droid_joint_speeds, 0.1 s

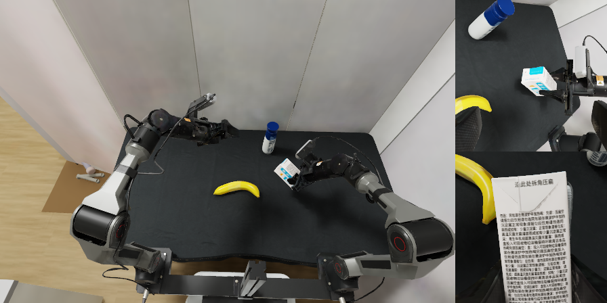R joints 12 81 -48 29 41 -54, 291 -175 153, 29 42 -86, 75 -66 -7, 41. L joints -16 83 -79 -48 61 7, 319 72 349, 29 -76 -59, -28 -65 70, 91. Camera -139 47 940, 56 2 -83, 3 -100 -1

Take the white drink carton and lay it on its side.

[-0.06, 0.02, 0.11, -0.24, -0.05, 0.19, 0.63, 0.00, 0.00, 0.00, 0.00, 0.00, 0.00, 0.07]
